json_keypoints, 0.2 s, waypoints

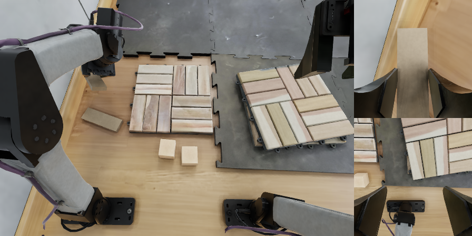R 267 -271 310, 46 0 -89, 0 -100 0, 87. L 433 309 91, 36 67 -65, 37 -74 -56, 47. Camera 58 3 560, 40 1 -92, 1 -100 -1
{"right": {"points": [211.9, -271.4, 416.2, 267.3, -217.6, 309.9, 267.5, -324.6, 309.7]}, "left": {"points": [389.4, 228.2, 169.1, 445.2, 283.9, 72.6, 420.2, 333.3, 109.7]}}

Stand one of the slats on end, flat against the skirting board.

{"right": {"points": [211.8, -271.4, 416.3, 267.2, -217.6, 310.0, 267.4, -324.6, 309.8]}, "left": {"points": [398.5, 236.8, 190.1, 432.3, 308.6, 99.4, 432.9, 324.5, 114.9]}}
